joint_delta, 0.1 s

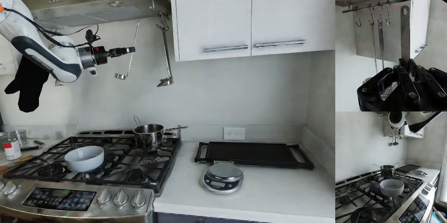R joints 31 2 -3 -111 -108 112 -62, 697 134 594, 82 -56 11, -57 -82 0, 17. Camera 5 -628 545, 74 63 -23, 63 -77 -8

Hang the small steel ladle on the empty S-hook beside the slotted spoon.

R491591493599486497504483
